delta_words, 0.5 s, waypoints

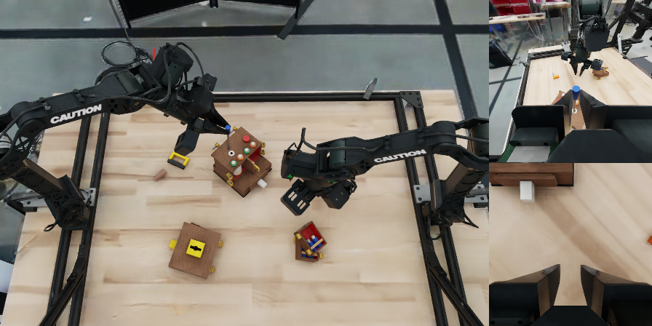R 141 960 377, -20 96 17, 68 1 74, 22. L -55 793 452, 82 54 -18, -23 2 -97, 11. Camera 1022, -1 91 42, 100 1 0

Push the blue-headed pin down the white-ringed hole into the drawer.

R right 0 tipaway 0 open 1 L right 5 down 7 near 1 tipnear 1 ccw 1 tipright 2 close 11
